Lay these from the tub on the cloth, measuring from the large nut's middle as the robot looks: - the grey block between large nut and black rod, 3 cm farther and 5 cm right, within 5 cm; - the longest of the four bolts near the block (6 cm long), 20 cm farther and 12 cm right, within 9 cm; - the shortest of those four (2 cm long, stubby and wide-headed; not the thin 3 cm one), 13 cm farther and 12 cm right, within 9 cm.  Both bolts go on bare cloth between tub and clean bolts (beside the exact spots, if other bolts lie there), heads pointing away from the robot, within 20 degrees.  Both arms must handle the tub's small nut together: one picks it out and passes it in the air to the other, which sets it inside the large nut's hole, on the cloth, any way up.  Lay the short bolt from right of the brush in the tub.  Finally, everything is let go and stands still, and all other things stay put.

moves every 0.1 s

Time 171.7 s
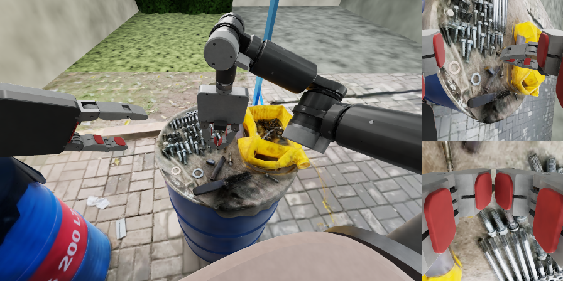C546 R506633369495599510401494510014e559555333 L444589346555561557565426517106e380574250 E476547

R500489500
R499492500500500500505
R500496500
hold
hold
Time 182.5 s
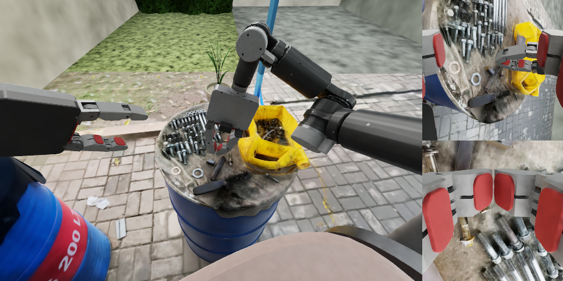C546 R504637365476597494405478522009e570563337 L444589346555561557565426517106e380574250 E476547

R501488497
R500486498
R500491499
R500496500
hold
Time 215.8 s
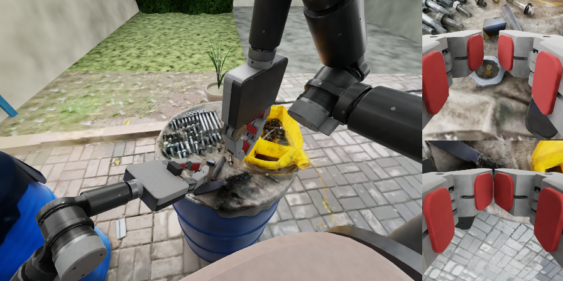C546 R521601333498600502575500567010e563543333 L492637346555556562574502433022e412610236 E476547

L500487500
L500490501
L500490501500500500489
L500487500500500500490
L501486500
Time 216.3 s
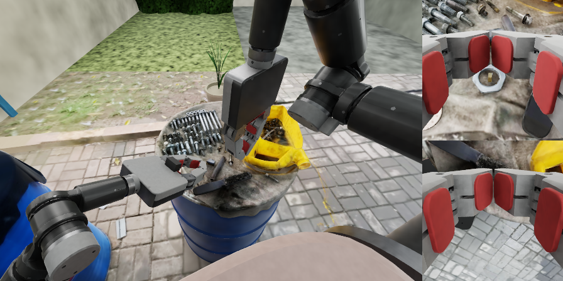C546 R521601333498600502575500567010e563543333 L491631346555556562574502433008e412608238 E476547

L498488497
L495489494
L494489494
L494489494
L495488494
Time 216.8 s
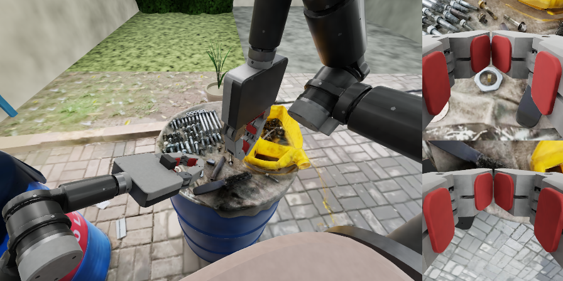C546 R521601333498600502575500567010e563543333 L489625343555556562574501433009e411607239 E476547

L494488494
L494488494
L494488494
L497492496
L497493496
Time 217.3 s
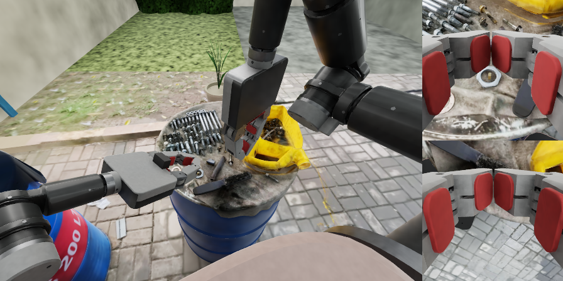C546 R521601333498600502575500567010e563543333 L487620340555556562574501433009e410606240 E476547

L495490494
L494488494
L494488494
L494488493
L496492495
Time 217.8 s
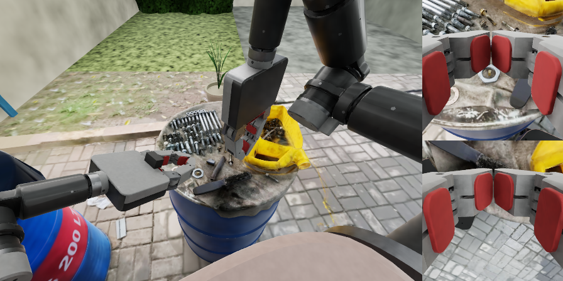C546 R521601333498600502575500567010e563543333 L484615337555556562574502433009e409605241 E476547

L496492496
L495490494
L494488494
L494488494
L496491496
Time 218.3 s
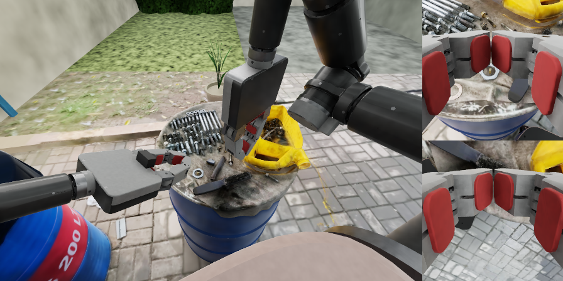C546 R521601333498600502575500567010e563543333 L481610334555556562574502432009e408603243 E476547

L497493496
L496492495e493496502
L498494498e493497502
L499498500
hold
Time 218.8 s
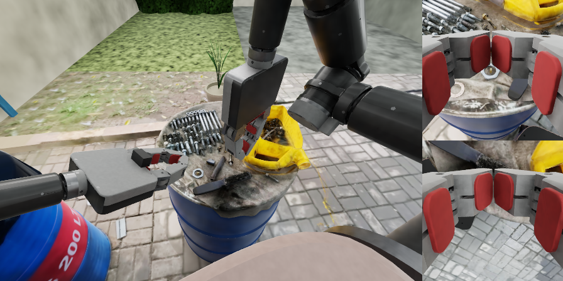C546 R521601333498600502575500567010e564543333 L479608333555556562574501433009e406602244 E476547

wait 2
R504501501500502501500e506501503
R515504505500506502500e521503509
R531509508500510501500e538505515
R545514506500512500500e550506515
R552517500501512498500e553506512
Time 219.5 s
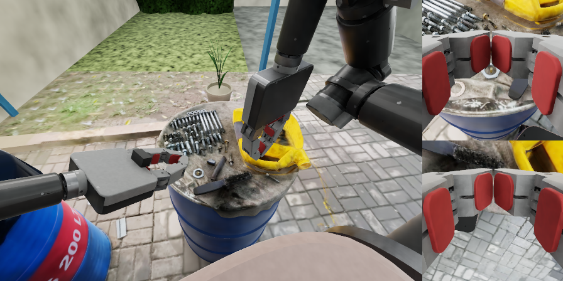C546 R536606335497600503584501554010e578545338 L479608333555556562574501433009e406602244 E476547

R549516496500511497500e547504507
R534511496500507498500e531503503
R514505498e513501501
R503501500
hold
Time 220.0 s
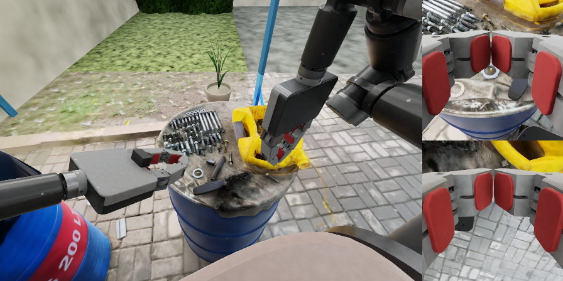C546 R547610334500600503588499547010e590546339 L479608333555556562574501433009e406602244 E476547

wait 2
R506511502500501499500e506507501
R519535504499504497500e521522502
R532552500498506495500e533532501
R530543496498504496500e529527499
R515519497e514512499
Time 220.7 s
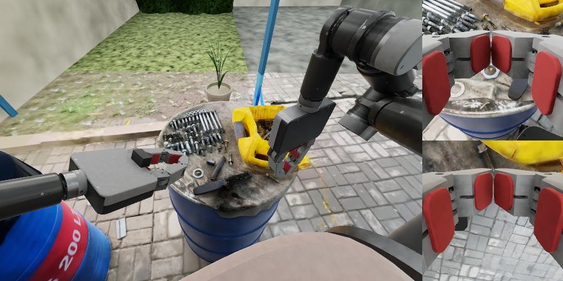C546 R558627334505600501591495542010e601557340 L479608333555556562574501433009e406602244 E476547

R503504499
hold
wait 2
R501508501e500508500
R502523501e500525499
R502525499e500528498
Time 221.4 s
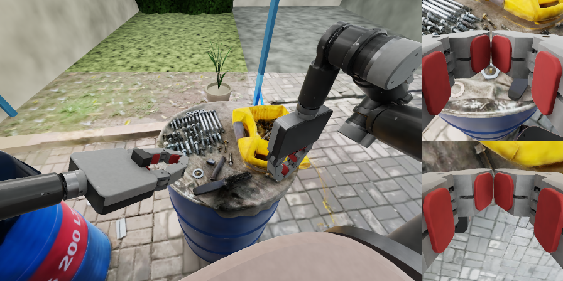C546 R558633334505600501591495541010e601562339 L479608333555556562574501433009e406602244 E476547

R501513498e500514499
R500503499
hold
hold
hold
R499502501500499500526
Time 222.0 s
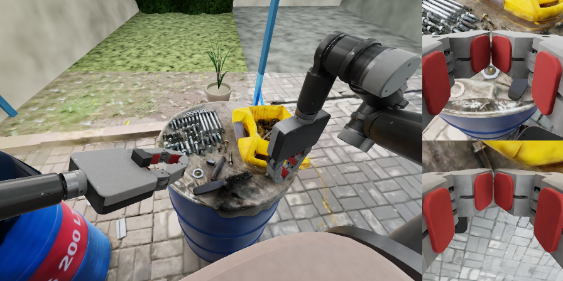C546 R558635334505600501591495542018e602565339 L479608333555556562574501433009e406602244 E476547

R498504502500498500526
R498504502499497500510
R500500500500500500500
R500500500500500500500
R498500502
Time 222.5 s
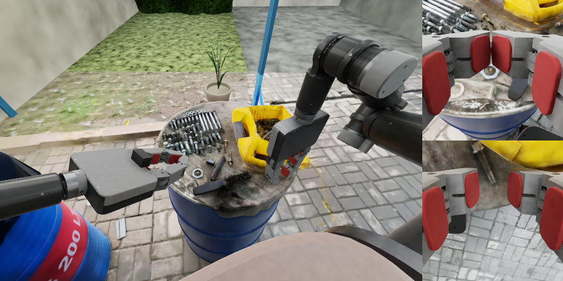C546 R558635334505600501590495543035e601566339 L479608333555556562574501433009e406602244 E476547

hold
R502496498
R501496498
hold
hold
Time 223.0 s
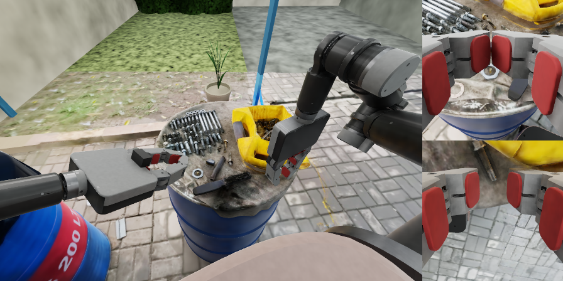C546 R558635334505600501590495543035e601565339 L479608333555556562574501433009e406602244 E476547

hold
R497499498499505500500
R495499497499510501500
R494498497499510501500
R497499498499505500500
R499502501500504500500
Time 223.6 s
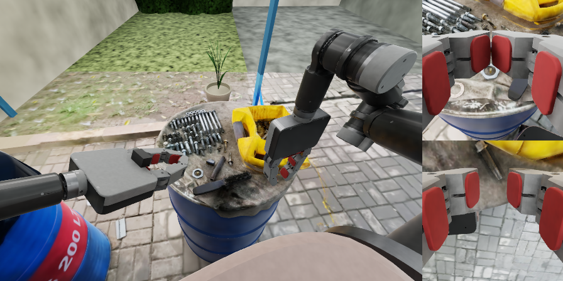C546 R556634333504600499595497531035e601565339 L479608333555556562574501433009e406602244 E476547

R499504501500505500500
R500504501499505500500
R500504501499505500500e506498500
R500504501500505500500e506498500
R500502501
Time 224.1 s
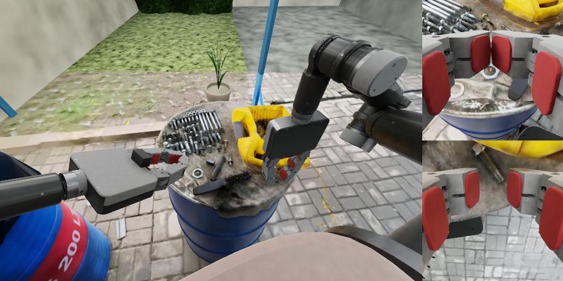C546 R556636333504600498597497523035e603565339 L479608333555556562574501433009e406602244 E476547

R500502501
R500503501
R500503500
R499502500
R499502501
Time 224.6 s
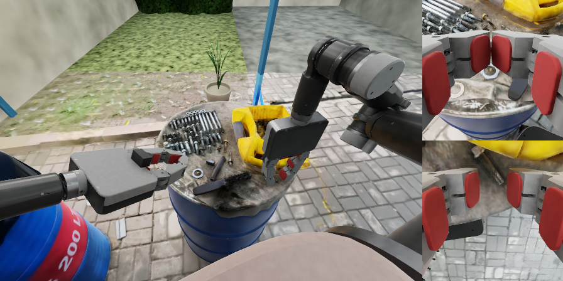C546 R556638334504600498597497522035e603566339 L479608333555556562574501433009e406602244 E476547

R500502501
R500502500
R499502500
R500502500
R500502500
